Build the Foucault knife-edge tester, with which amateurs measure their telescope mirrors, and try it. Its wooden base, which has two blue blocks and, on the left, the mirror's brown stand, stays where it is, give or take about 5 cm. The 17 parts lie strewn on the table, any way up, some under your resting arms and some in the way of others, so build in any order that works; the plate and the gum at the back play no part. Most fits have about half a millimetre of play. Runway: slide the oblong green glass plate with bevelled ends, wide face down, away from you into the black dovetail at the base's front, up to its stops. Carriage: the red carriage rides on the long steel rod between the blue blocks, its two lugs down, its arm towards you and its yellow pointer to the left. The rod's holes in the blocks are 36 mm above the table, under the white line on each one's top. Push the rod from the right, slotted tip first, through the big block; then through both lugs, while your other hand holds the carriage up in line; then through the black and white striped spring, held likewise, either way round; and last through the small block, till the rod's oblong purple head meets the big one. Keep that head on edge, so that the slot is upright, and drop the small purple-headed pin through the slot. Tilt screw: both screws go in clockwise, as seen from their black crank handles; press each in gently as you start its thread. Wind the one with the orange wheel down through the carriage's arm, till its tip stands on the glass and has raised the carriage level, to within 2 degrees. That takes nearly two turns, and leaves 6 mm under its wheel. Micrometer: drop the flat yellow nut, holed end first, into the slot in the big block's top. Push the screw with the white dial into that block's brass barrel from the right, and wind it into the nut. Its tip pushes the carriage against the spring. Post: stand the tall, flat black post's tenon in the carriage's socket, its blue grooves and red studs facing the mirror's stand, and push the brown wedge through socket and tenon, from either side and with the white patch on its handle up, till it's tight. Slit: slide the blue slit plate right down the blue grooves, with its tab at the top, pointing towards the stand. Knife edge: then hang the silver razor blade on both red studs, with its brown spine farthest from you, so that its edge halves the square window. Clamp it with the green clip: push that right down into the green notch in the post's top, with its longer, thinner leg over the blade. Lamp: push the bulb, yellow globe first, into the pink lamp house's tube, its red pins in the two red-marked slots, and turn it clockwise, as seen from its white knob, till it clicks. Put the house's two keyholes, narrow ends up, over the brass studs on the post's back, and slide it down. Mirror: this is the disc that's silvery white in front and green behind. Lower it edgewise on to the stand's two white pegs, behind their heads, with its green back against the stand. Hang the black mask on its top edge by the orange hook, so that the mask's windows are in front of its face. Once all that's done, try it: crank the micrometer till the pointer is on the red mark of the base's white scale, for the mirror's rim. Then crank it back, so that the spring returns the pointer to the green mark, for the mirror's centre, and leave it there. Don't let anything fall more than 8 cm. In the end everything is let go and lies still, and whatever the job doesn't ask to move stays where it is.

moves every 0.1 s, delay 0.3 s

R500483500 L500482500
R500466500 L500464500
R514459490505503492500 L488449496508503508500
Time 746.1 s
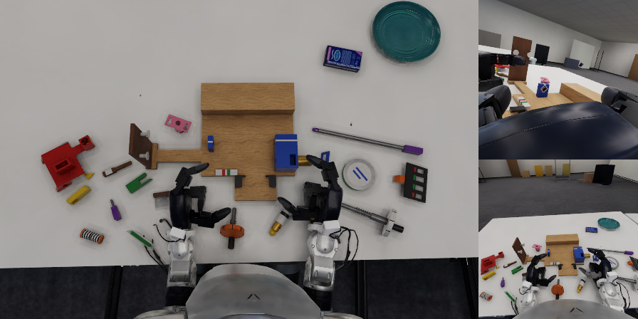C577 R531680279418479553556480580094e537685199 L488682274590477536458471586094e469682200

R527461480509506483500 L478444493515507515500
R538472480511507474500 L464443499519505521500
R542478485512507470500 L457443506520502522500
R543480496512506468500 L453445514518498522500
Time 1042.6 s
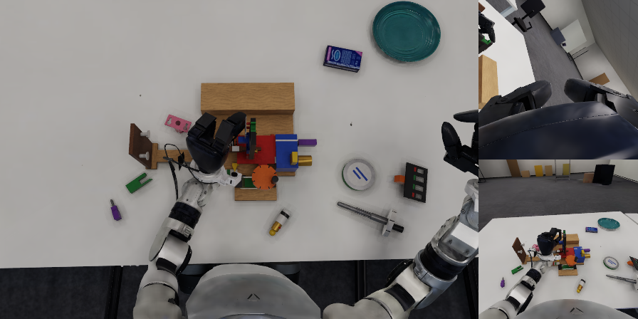C577 R577615289420504560530416545013e579660227 L502664306565499576501400498037e465674242

L501500499
L499500499
hold
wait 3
L499499499500499499490
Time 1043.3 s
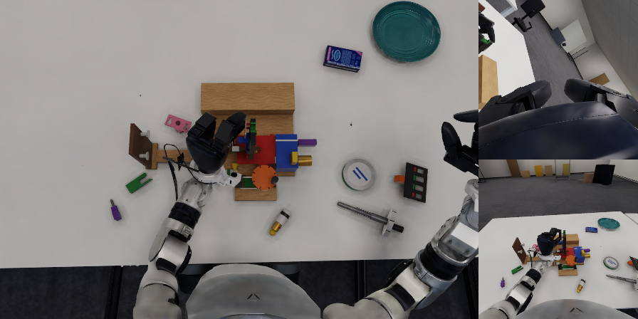C577 R577615289420504560530416545013e579660227 L502664306566499575501400498037e465674242

L499498497499497499490
L499498497
L500498499
L500498500
L500498500
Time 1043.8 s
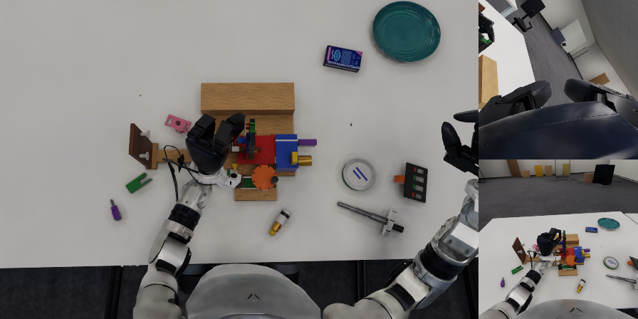C577 R577615289420504560530416545013e579660227 L502664305565501576501400500037e465674241

L500498500
L500498500
L500498500
L500498500
hold
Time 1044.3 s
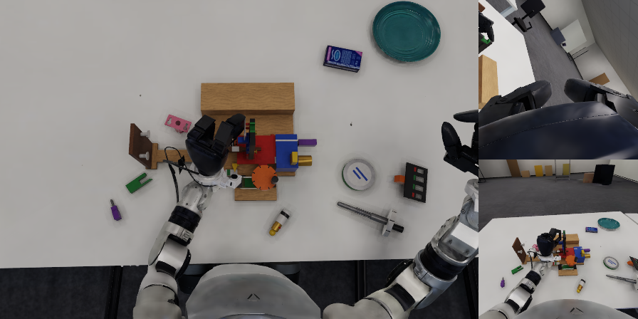C577 R577615289420504560530416545013e579660227 L502664305564501577501400500037e465675240

hold
L499498500
L499498501
hold
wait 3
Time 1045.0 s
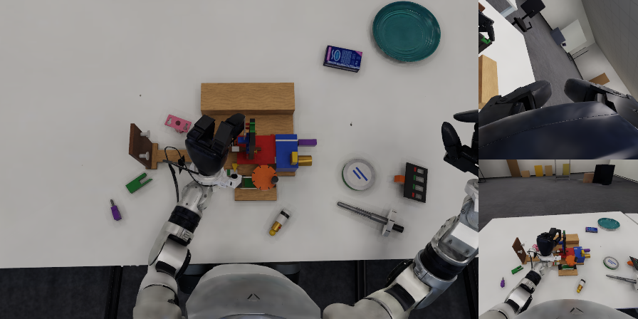C577 R576615289420504560530416545013e579660227 L502663305564500577501400499037e465675240

L501500500
L502501500
L503501500
L504501501
L504501500
L504502500
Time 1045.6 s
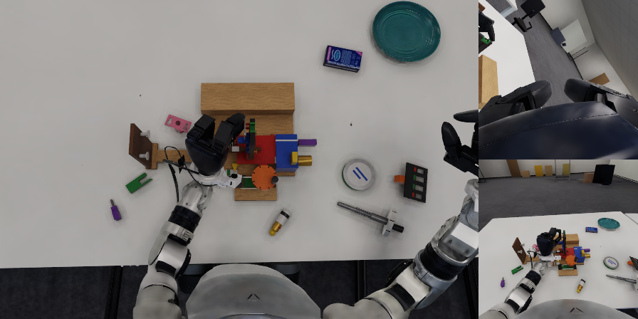C577 R576615289420504560530416545013e579660227 L502663305564500577501400500037e465675240

L505502499
L506502499
L506502499
L507502499
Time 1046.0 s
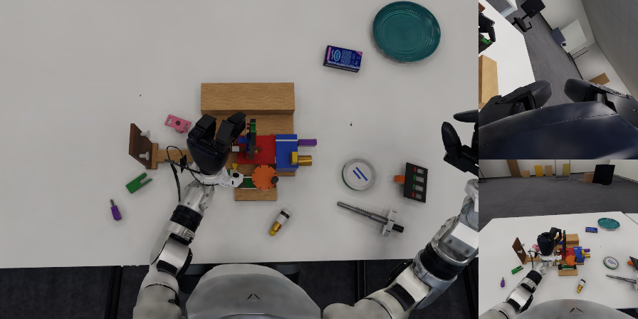C577 R576615289420504560530416545013e579660227 L502663306563500577501400500037e466675241

L500500500500500500490
hold
hold
hold
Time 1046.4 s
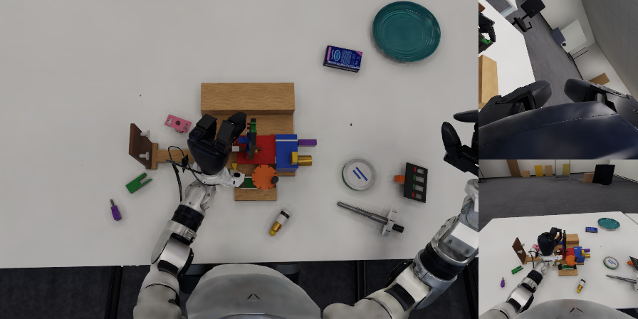C577 R576615289420504560530416545013e579660227 L503663306562499578500400499037e466675241

L500500499
L497500500
L498500499
hold
hold
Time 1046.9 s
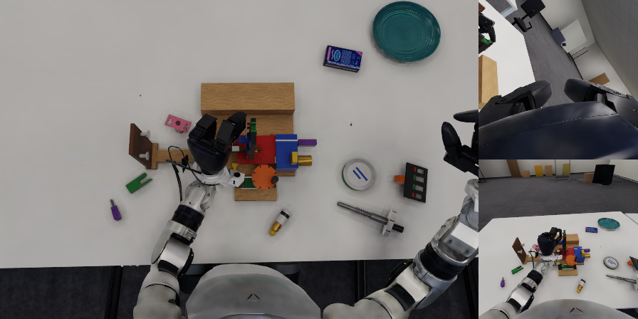C577 R576615289420504560530416545013e579660227 L503663306563499578500400499037e466675241

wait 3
L498501500
L498502499500499501490
L498502499
hold
hold
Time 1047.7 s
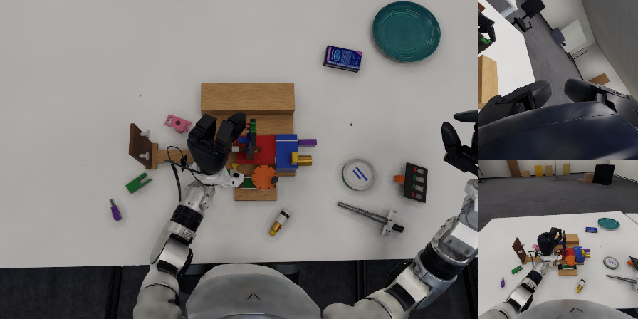C577 R576615289420504560530416545013e579660227 L502663306563499578500400499037e466675241

hold
L500502500
L501502500
hold
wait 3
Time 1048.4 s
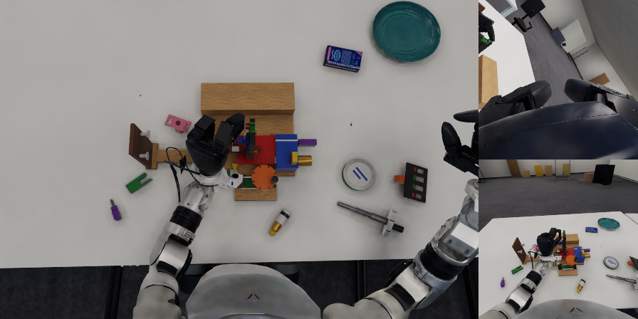C577 R576615289420504560530416546013e579660227 L502663305563500578500400499037e465675240

L501500501
L502500501
L503499500
L504499500
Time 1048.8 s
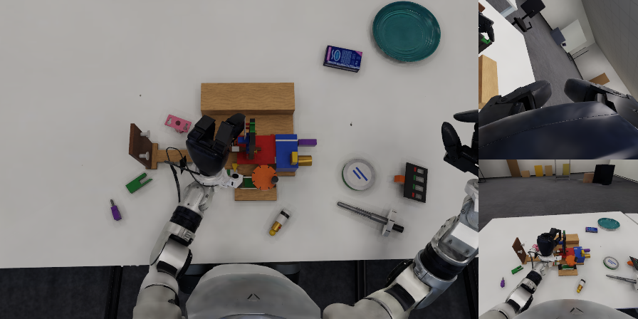C577 R576615289420504560530416546013e579660227 L502664305562500578501400500037e465675240

L505499500
L505499500
L506499500
L506499500
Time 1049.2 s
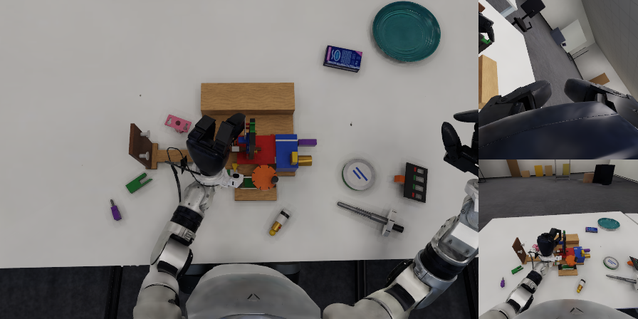C577 R576615289420504560530416546013e579660227 L502664306562500579501400499037e466675240

L507499500
L500500500500500500490
hold
hold
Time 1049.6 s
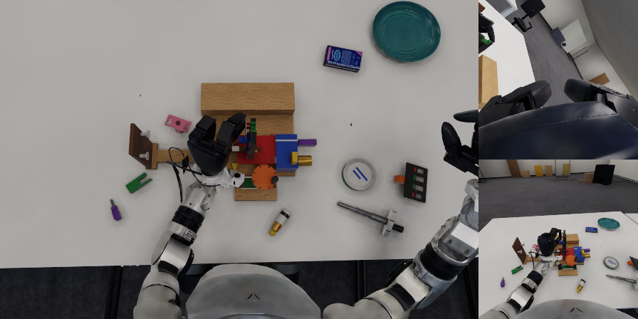C577 R576615289420504560530416546013e579660227 L502664306561500579501400499037e466675240

hold
L500500500
L498500500
hold
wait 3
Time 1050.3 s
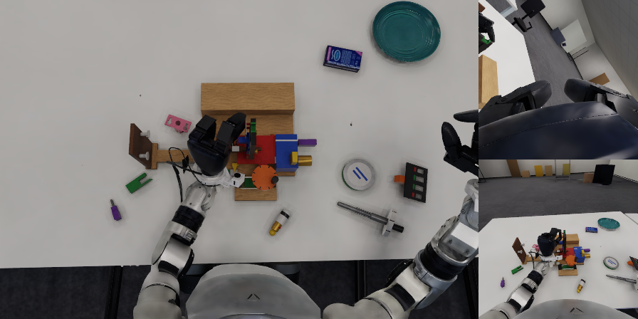C577 R576615289420504560530416546013e579660227 L502663306561499579500400499037e466675240

L499500498
L499499497
L499498497
L500498499
hold
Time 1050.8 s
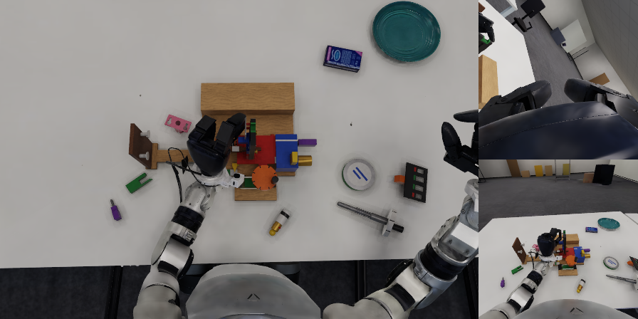C577 R576615289420504560530416546013e579660227 L502664305562500579500400499037e466675240

hold
L500498500501500501490
L500498500
L500498500
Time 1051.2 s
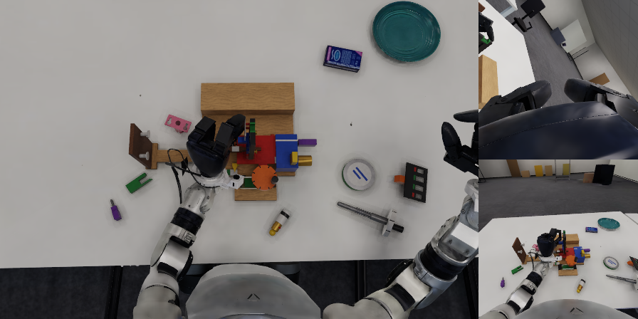C577 R576615289420504560530416546013e579660227 L502664305562500579500400500037e466676239

L500498500
hold
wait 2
L501499500
L502500500
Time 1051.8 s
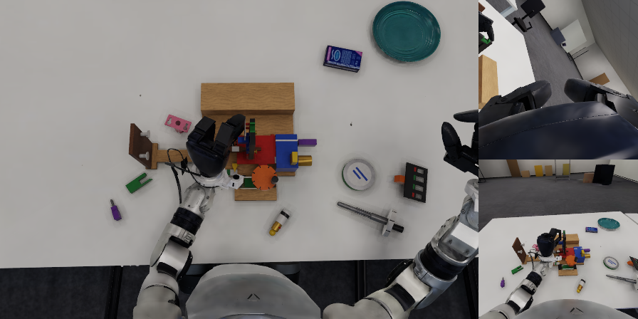C577 R576615289420504560530416546014e579660227 L502663305562500579501400499037e466676239

L503500500
L504500500
L504501500
L504501500
L505502500
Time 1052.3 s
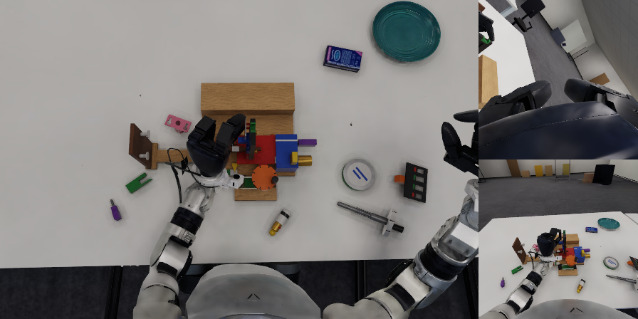C577 R576615289420504560530416546014e579660227 L502663305561500579501400499037e466675240

L506502500
L507502500
L500500500500500500490
hold
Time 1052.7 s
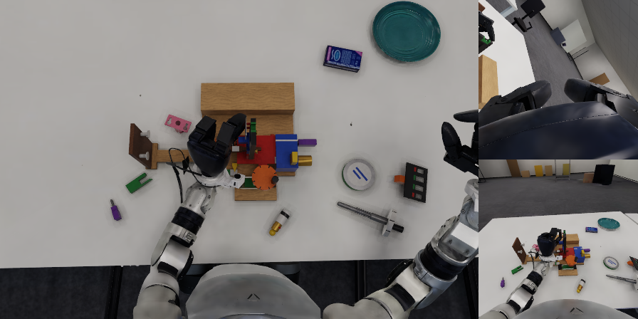C577 R576615289420504560530416546014e579660227 L502663305560499580501400498037e466675240

hold
hold
hold
L500501500
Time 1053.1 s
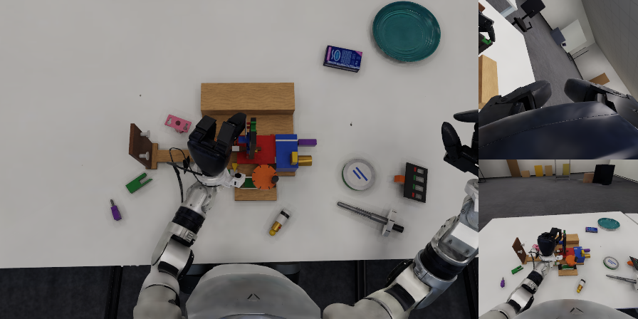C577 R576615289420504560530416546014e579660227 L502663305560499580502400498037e466675240

L498501500
L498501500
hold
hold
hold
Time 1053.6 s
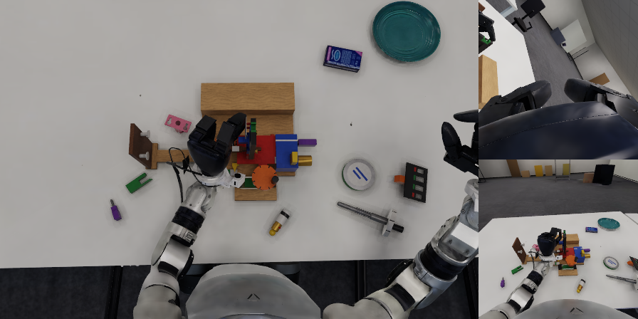C577 R576615289420504560530416546014e579660227 L502662305561499580501400498037e466675240

L499502501
L499504502498499500490
L498505503
L498505504498499499490
L498504503
L498502502
